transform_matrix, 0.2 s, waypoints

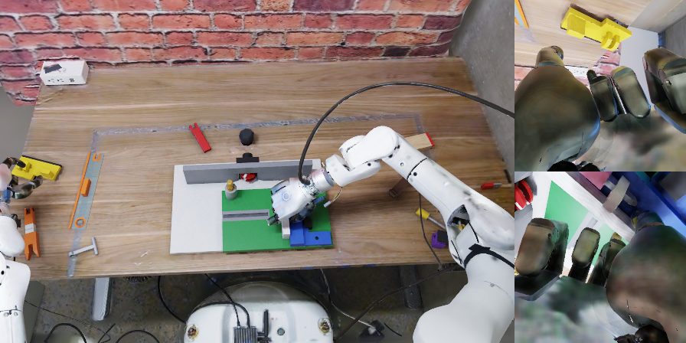R 429 -76 66, -24 4 -97, -1 -100 -4, 25, tips 42 -143 239, 43 -176 239, 32 -140 150, 53 -143 142, 67 -149 120. L 581 609 113, 63 -26 -73, 56 80 20, 47, tips -10 138 240, -9 196 238, 4 149 142, 22 154 132, 41 162 118. Camera 0 22 1123, 48 -2 -88, -5 -100 0
right matrix: 0.971 -0.006 -0.237 0.429 0.003 -0.999 0.036 -0.076 -0.238 -0.036 -0.971 0.066; gripper: 0.025; thumb: 0.042 -0.143 0.239; index: 0.043 -0.176 0.239; middle: 0.032 -0.140 0.150; ring: 0.053 -0.143 0.142; little: 0.067 -0.149 0.120
left matrix: -0.535 0.563 0.630 0.581 0.542 0.801 -0.256 0.609 -0.648 0.205 -0.733 0.113; gripper: 0.047; thumb: -0.010 0.138 0.240; index: -0.009 0.196 0.238; middle: 0.004 0.149 0.142; ring: 0.022 0.154 0.132; little: 0.041 0.162 0.118

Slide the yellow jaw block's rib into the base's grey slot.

right matrix: 0.971 -0.002 -0.238 0.429 0.006 -0.999 0.033 -0.076 -0.238 -0.033 -0.971 0.066; gripper: 0.027; thumb: 0.042 -0.144 0.238; index: 0.043 -0.175 0.238
left matrix: -0.617 0.395 0.680 0.598 0.392 0.904 -0.170 0.648 -0.682 0.162 -0.713 0.093; gripper: 0.050; thumb: -0.010 0.139 0.240; index: -0.009 0.195 0.238
